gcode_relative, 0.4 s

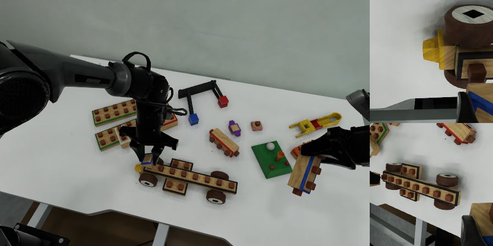R 289 -233 225, 14 63 -77, 9 -78 -62, 31. L 263 124 104, -31 3 -95, -7 -100 0, 31. Camera 21 -22 643, 56 12 -82, 21 -98 0

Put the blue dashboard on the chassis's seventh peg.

T1 G91 G1 X0.0 Y0.0 Z0.0 A0.0 B0.0 C0.0 S0.0
T2 G91 G1 X-0.1 Y0.5 Z-3.8 A0.0 B0.3 C0.4 S0.0
